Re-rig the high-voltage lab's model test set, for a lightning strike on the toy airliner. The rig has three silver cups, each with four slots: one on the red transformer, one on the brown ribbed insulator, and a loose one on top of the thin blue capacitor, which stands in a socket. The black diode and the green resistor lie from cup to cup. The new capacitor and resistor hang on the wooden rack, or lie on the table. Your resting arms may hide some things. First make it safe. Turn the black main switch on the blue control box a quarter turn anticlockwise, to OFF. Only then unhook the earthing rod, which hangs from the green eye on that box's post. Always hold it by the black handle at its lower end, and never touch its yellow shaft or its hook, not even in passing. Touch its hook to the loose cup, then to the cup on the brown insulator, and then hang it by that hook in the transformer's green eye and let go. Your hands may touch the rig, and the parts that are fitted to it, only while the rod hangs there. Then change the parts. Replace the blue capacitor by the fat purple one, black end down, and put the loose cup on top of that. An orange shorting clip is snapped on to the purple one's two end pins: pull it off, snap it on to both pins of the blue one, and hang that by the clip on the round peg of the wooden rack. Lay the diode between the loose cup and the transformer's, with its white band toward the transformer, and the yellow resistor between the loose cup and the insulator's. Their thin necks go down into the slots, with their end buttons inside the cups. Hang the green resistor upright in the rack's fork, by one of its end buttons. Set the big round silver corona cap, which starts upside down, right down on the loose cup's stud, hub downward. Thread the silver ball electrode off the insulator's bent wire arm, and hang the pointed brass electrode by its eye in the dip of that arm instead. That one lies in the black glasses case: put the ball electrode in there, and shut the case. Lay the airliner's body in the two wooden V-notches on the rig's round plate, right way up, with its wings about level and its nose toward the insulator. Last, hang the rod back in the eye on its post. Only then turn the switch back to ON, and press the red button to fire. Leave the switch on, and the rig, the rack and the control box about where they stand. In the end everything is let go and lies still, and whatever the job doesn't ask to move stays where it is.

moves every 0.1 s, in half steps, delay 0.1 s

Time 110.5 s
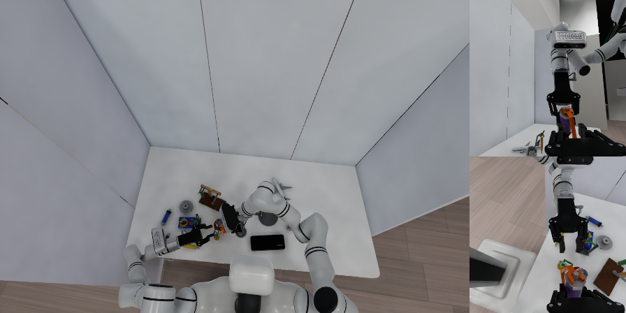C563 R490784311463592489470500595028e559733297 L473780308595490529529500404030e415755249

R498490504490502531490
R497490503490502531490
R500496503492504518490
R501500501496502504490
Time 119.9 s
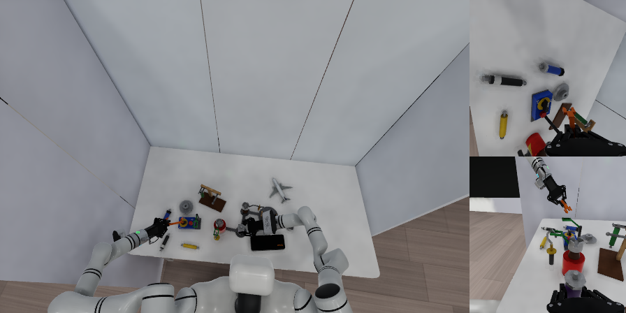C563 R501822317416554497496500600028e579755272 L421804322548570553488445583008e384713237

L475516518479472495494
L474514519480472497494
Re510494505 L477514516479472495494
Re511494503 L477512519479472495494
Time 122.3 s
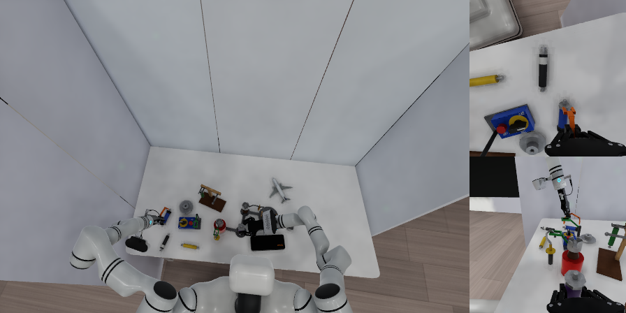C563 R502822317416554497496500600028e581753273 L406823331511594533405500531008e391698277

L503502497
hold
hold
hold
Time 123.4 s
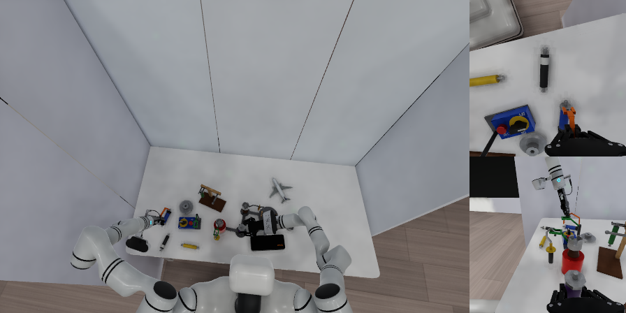C563 R502823317416554497497500600028e581753273 L406824331511594533405500531008e391699277

R496504498
R496506498
R496510498
R497512500
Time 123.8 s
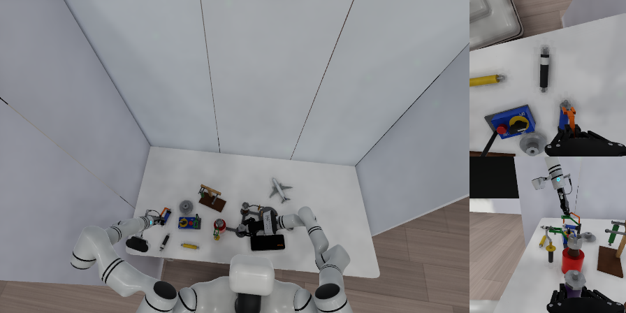C563 R502824317415553497497500600028e580753274 L406824331511594533405500531008e391699277

R497514500
R497514500
R497508500
R499504499
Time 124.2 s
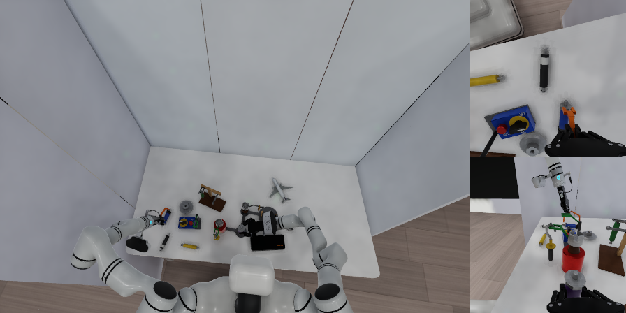C563 R502826317415553497497500600028e578753275 L406824331511594533405500531008e391699277

R500500500
hold
hold
hold
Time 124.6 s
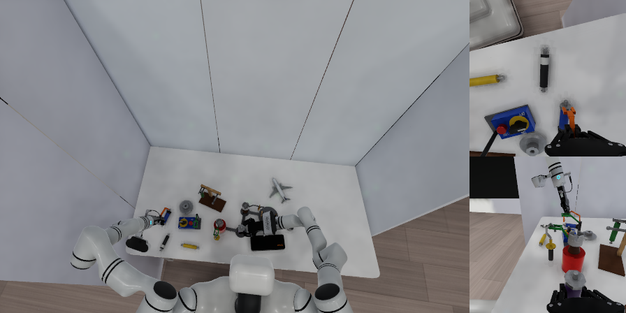C563 R502826317415553497497500600028e578753275 L406824331511594533405500531008e391699277

L500508500
L501516499
L501518499
L503518500
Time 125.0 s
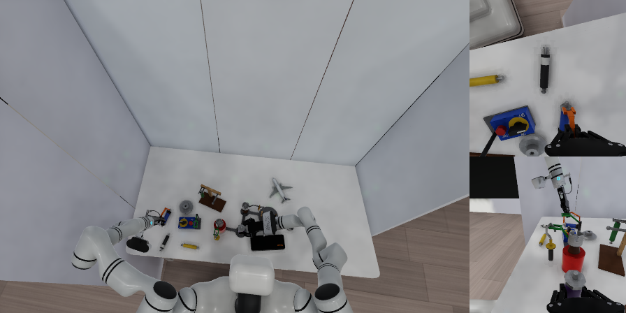C563 R502826317415553497497500600028e578753275 L406825331511594533405501531008e391700277

L501512504497500503494
L504508507493500504494e505514509
L504508510489504505494e511516515
L501514504484504507494
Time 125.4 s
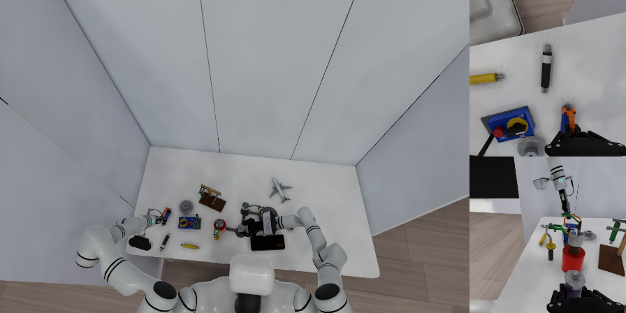C563 R502826317415553497497500600028e578753275 L406827332509595530404500529008e393703278

L504514502489500502494
L506512503
L500512497
L502514496e492526483
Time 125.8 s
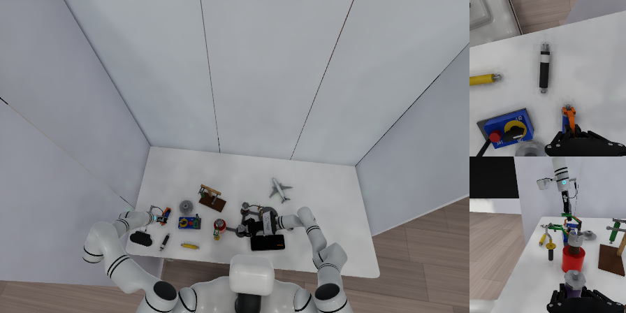C563 R502826317415553497497500600028e578753275 L407830333508597525405500530008e395706281

L502514496e491532478
L497516491
L497512491
L497510491
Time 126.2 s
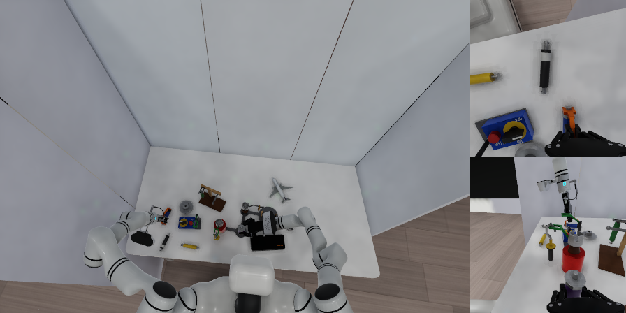C563 R502826317415553497497500600028e578753275 L407831333508596525405500530008e393709279

L497508491
L497508491
L497508491
L497508491
L497508491
L497508491
R500500500500500500523 L497484494
R500500500500500500523 L500462497500500500494
R500500500500500500520 L507438504500492500494
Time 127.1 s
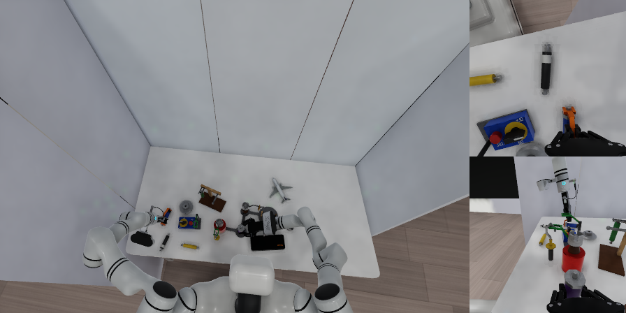C563 R502827317415553497497500600038e578753275 L407829332508597524404501530008e393707278

R500500500500500500505 L515430508500486500494e490450490
L517432509501488501494e489460485
R511492500 L511438500500488503494
R524484499 L514436498497486503494
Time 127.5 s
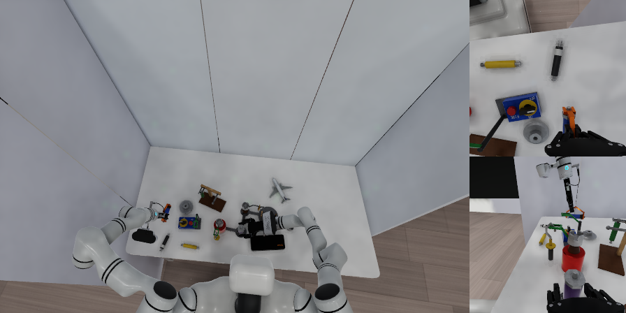C563 R502826317415553497497500600049e578753275 L411816333507597525402502519008e391698277

R531482498 L521430508500484500494
R520492498 L510458505500492500494e497480491
R533494500 L510458502499492501494e497484491
R550488500499500496500 L516446493496482501494
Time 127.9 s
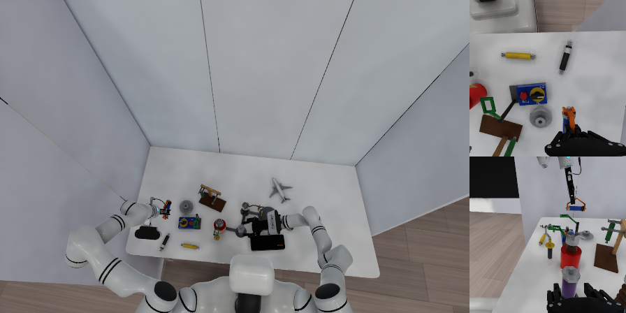C563 R507824317415553497497500600049e583752274 L415805334505597525400503509008e392689276

R562486505499502493500 L524430502499484501494
R538492500 L512454507501492501494
R544502500499500490500 L527474508500488500494
R559504502499500484500 L549480506497480500494
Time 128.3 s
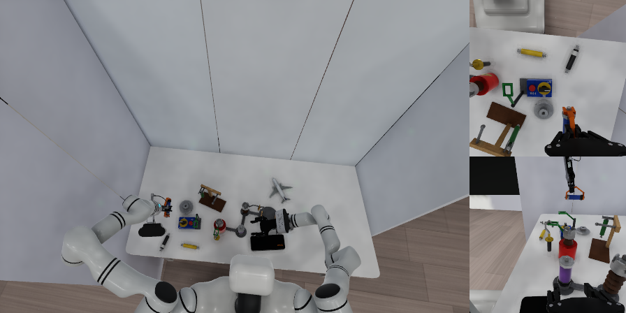C563 R517822318418557497497501600049e588750272 L419794334502597524400503496008e393683276

R572506504502500482500 L565476511500484500494
R569504501501500480500 L565488505500484500494
R569504501501500480500 L568498502500482500494e528520542
R572504501501500480500 L575502501499482501494e534526548
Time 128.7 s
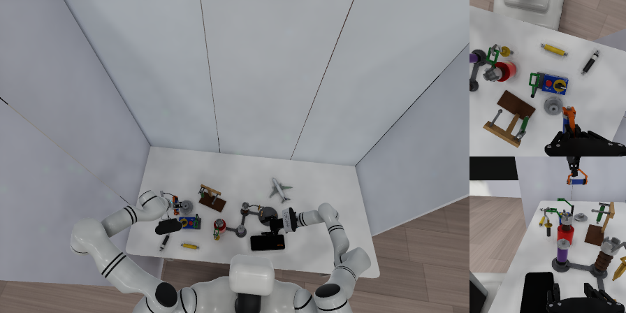C563 R530822318426567498498501600049e595747271 L431791335499597524402504480008e398683283

R545504499499502487500 L548502502499492501494
R533502500500500492500 L550500500500492500494
R533502500499500490500 L558502501500480500494
R538502500499500487500 L578502501499482499494
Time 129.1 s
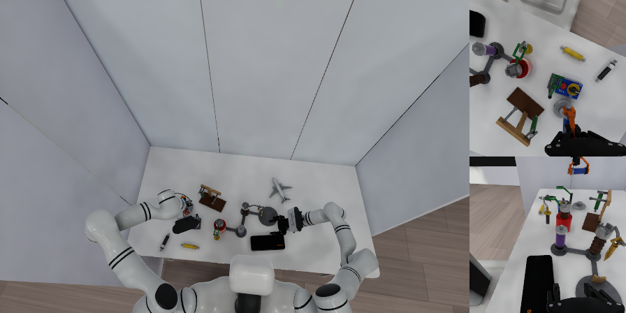C563 R540823319432574498499501600049e599744270 L442791335496597523406504467008e405687291

R541502500500500486500 L569512501500474500494
R548502499500500486500 L565520502500468500494
R548506504501500483500 L555532500500468500494
R545508507499500482500 L545536502503468500494
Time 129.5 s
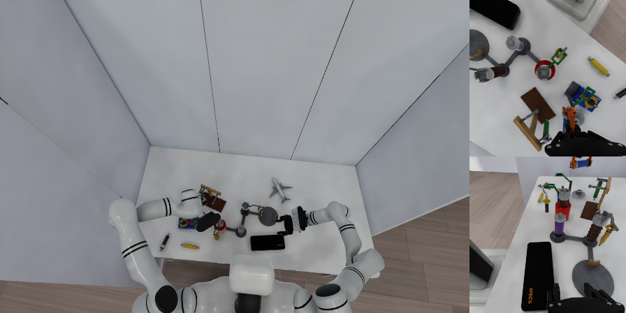C563 R549824319440580499499501600049e603741270 L456794336493597522416506446008e416692300

R536506510501500483500 L534540498501468501494
R534504510502500484500 L530542500501468501494e547552519
R531502507502500484500 L525544501501466501494e546554514
R530502505502500482500 L526546495503466500494
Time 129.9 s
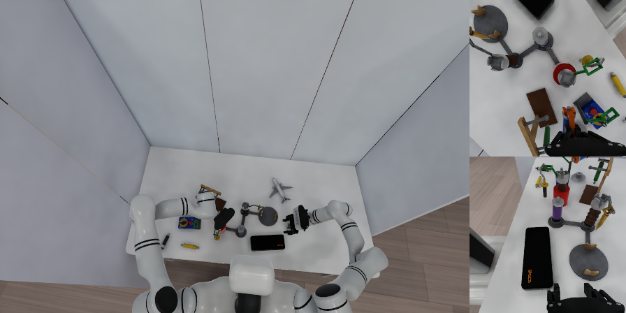C563 R557825320450587499500501600049e605738270 L463802336487597521433507426008e427700305

R531502504501500477500 L524542497503468500494
R531502504501500477500 L521536499501474501494
R527500505502500482500 L514528500501480501494
R520500503502500487500 L513518505500488500494
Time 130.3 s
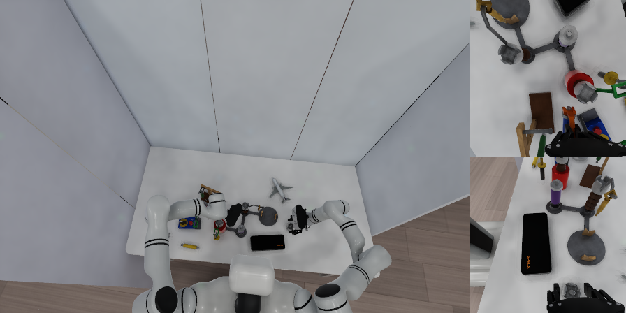C563 R562826321462593499502501600049e606736271 L467809336483597519450509414008e435707306

R514500503502500490500 L510512510
R508500503502500493500 L509508513501496501494
R506500503500498494500 L511506509
R507500502 L508504509500498500494
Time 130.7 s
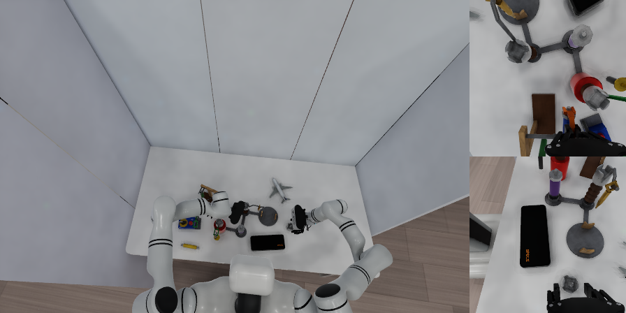C563 R566826321470595501502500600049e607735271 L469812338482597519456509411008e439710306

R507498502500500494500 L507504510500496500494
R508500500500500494500 L510506510
L508504506
L504502502
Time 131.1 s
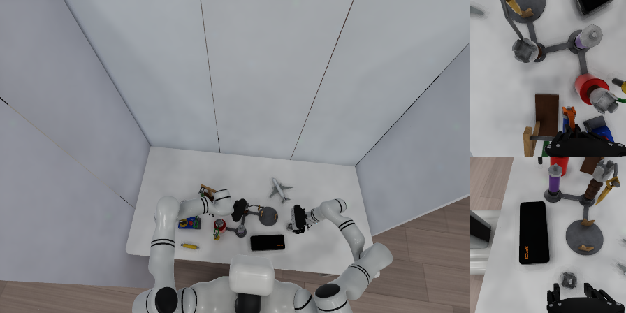C563 R567826321473596501502500600049e607734272 L470814340481596518459509409008e441711306

hold
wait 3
L503500506
L504500510
L508500512501500501494
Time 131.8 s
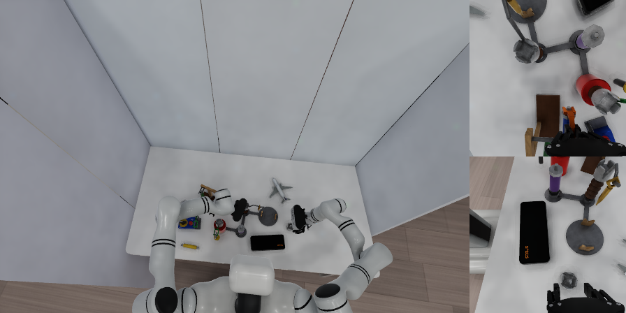C563 R567826321473596501502500600049e607734272 L471814341481596519458509410008e442712306

L508500512
L504500507
L504500507
L507500510
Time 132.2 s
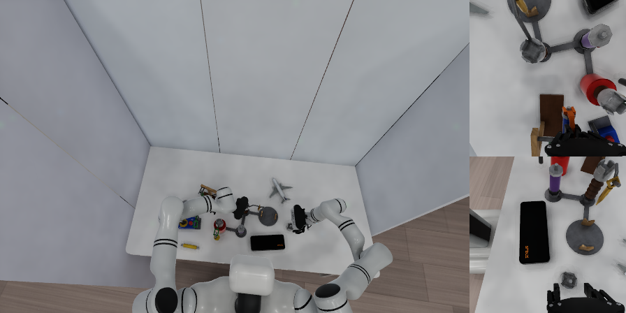C563 R567826321473596501502500600049e607734272 L471814343480596519458509410008e444712306

L508500512
L507500510
L505500506
L505500509
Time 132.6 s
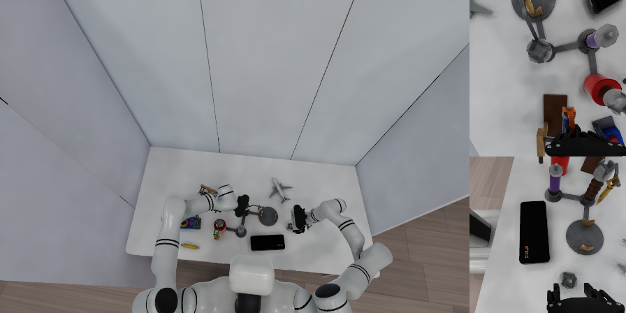C563 R567826321473596501502500600049e607734272 L473814345480596519458509410008e446712306

L505500511
L508500512
L508500509
L507500507
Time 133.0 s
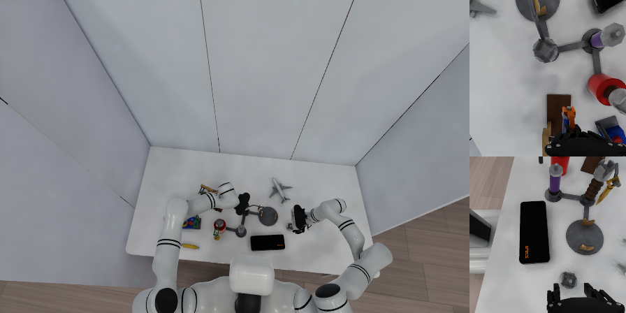C563 R567826321473596501502500600050e607734272 L474814347480596519458509410008e448713306

L504504507
L504508507
L504508504
L503504500
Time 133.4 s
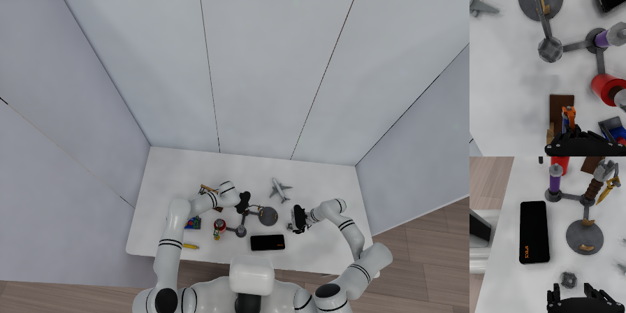C563 R567826321473596501502500600050e607734272 L474815349480596519458509410008e450714306

hold
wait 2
R494524500500500497500 L501500499499500501516
R487546501 L500500500500500500516
R480534499 L500500500500500500512
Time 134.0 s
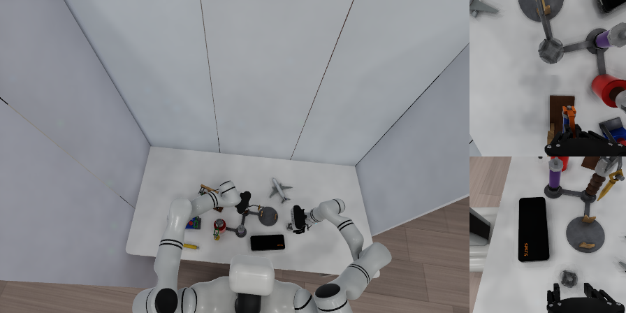C563 R568829321475597501502500600050e606735272 L475815349480596519458509410015e451714306

R484518501 L501484499
R490512501 L506470495
R492512500 L509466495
R492510500 L504472496
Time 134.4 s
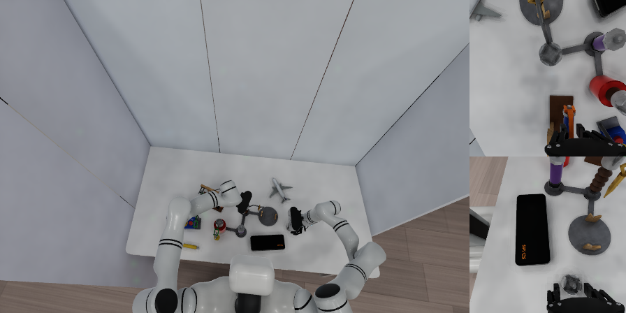C563 R566833321475597500502500600050e604737273 L475812348480596519458509410022e450712306

R492508500 L503478497
R493506501 L503482497
R494506500 L503484497
R493506501 L503486497
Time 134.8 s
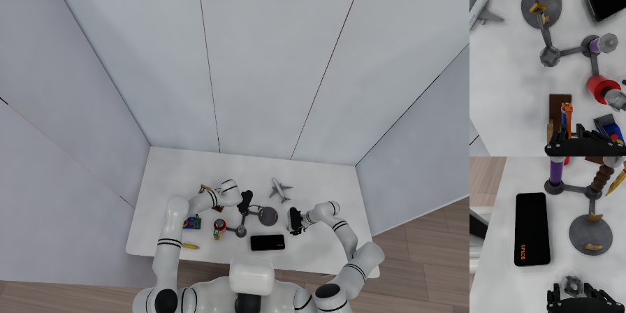C563 R566835321475597501502500600050e603738273 L476807347480596519458509410022e449709307

R492504500 L501488499
R492508500 L501494499
R492512500 L501498501
R492508500 L501498499
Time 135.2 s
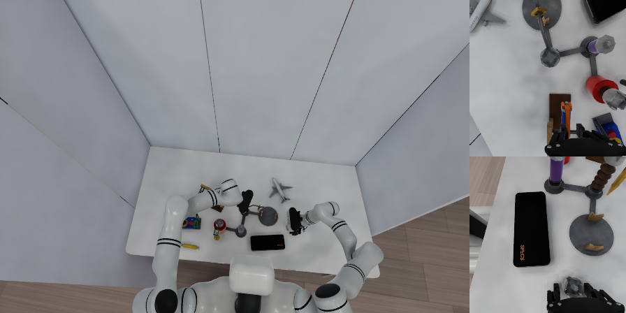C563 R565836321475597501502500600050e602739273 L476806347480596519458509410022e449708307

R493502501
R496500501
R494500500
R494500500
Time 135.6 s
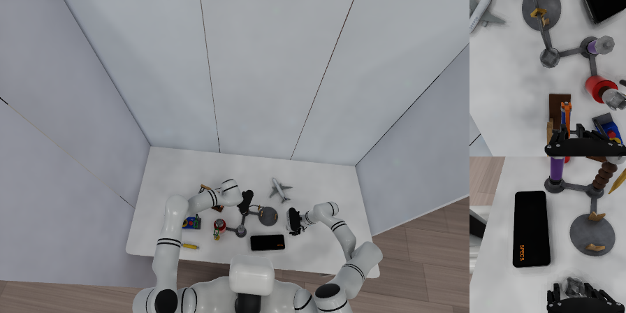C563 R565836321475597500502500600050e602739273 L477806347480596519458509410022e449708307

R494500500
R494500500
hold
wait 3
R500500500500502500460 L500500500500500500509
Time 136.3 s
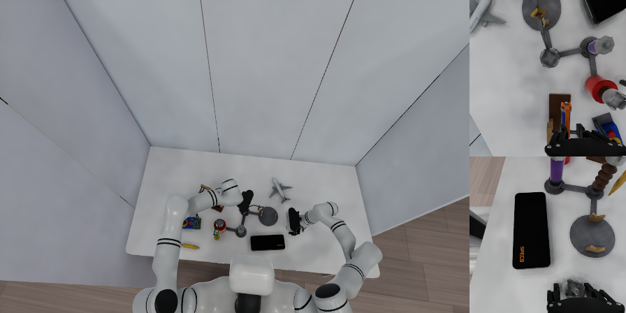C563 R564836321475597501502500600050e602739273 L477805347480596519458509410022e449708307

R500500500500502500460 L500500500500500500509
R503502500500500500463 L500500500500500500505
R503500500499500499465
R501500499499500499465
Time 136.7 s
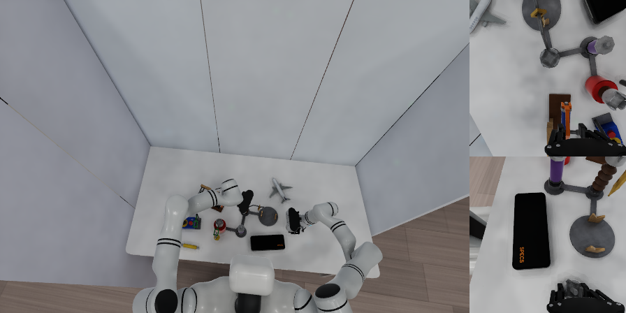C563 R564836321474597501502500600036e602739273 L477805347480596519458509410030e449708307

R500500500500500500465
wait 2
R494482500 L484486480499498499500
R489462500 L467472459497496497500
R491454503500502500490 L456468453
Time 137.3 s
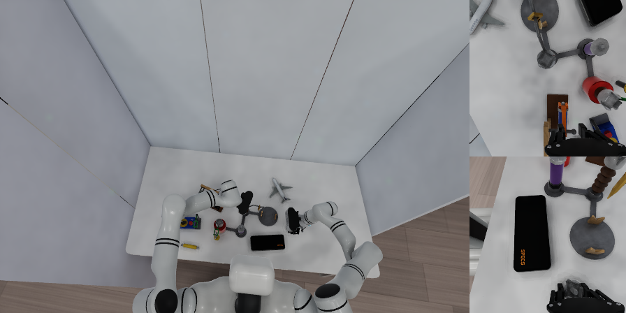C563 R563835321474597500502500600036e602739273 L476804345481596519459509409030e447707307

R472462502501508499490 L455478452499496496500
R449470501501512499490 L454486448499496496500
R441474498501510499490 L452490449497496497500
R435478498500510500490 L454494448497496497500
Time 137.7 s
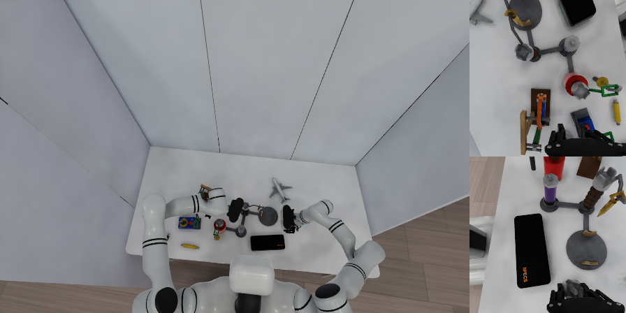C563 R556827321475597502510500599036e603737274 L467799333483597516462509408030e432702306

R431480499500510500490 L452500446497496497500
R431482499501512499490 L452502446497496497500e438506478
R431482499501512499490 L455502446497496494500e437508474
R431482499500512500490 L452504443496496496500
